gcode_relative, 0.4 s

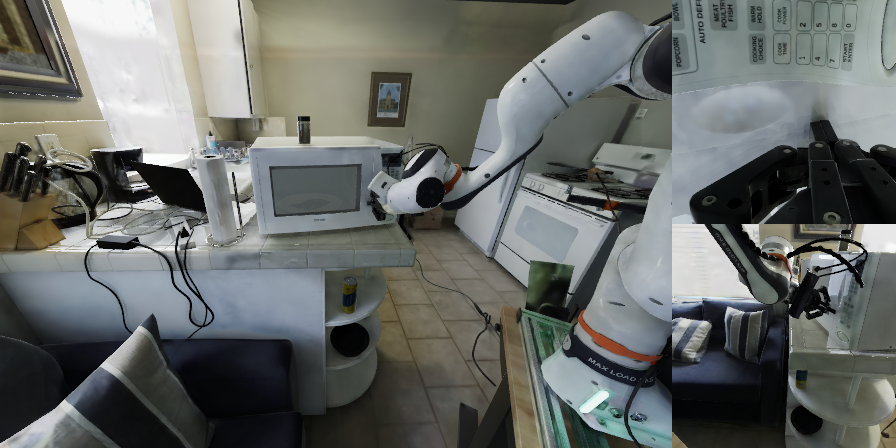R 620 -185 694, 66 -63 -40, -29 28 -92, 2. Camera 323 587 982, 45 -79 -41, -86 -50 2

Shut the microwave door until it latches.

G91 G1 X-21.1 Y19.7 Z-2.0 A0.0 B0.0 C0.2 S1.7
